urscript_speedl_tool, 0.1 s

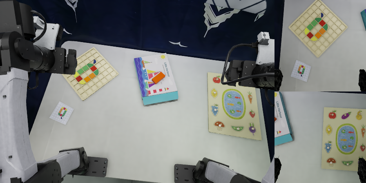R 323 474 266, 5 88 47, 99 1 -10, 94. L -229 470 306, 3 88 48, 100 1 -8, 94. Camera 793, 1 91 41, 100 -1 0

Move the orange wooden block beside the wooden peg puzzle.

speedl(in_tool([0.009, -0.085, 0.092, -0.10, -0.13, 0.36]), a=5) # right
rq_move(12) # right
speedl(in_tool([0.000, 0.000, 0.000, 0.00, 0.00, 0.00]), a=5) # left
rq_move(0) # left
